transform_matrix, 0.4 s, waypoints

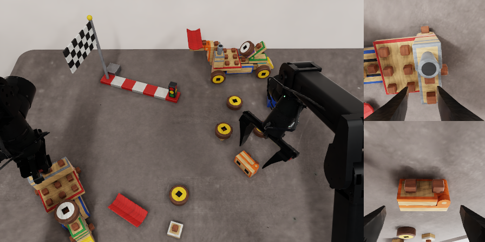R 372 -215 53, -30 40 -87, -81 -58 1, 81. L 326 302 123, -1 0 -100, 90 44 -1, 30. Camera 19 -5 714, 58 -3 -81, -4 -100 0
right matrix: 0.499 -0.815 -0.295 0.372 -0.710 -0.579 0.400 -0.215 -0.497 0.010 -0.868 0.053; gripper: 0.081
left matrix: -0.441 0.897 -0.007 0.326 0.897 0.441 -0.003 0.302 0.000 -0.007 -1.000 0.123; gripper: 0.030

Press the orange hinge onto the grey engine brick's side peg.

right matrix: 0.499 -0.815 -0.295 0.372 -0.710 -0.580 0.400 -0.215 -0.497 0.010 -0.868 0.053; gripper: 0.082
left matrix: 0.289 0.949 0.122 0.294 0.951 -0.300 0.081 0.283 0.113 0.093 -0.989 0.145; gripper: 0.071
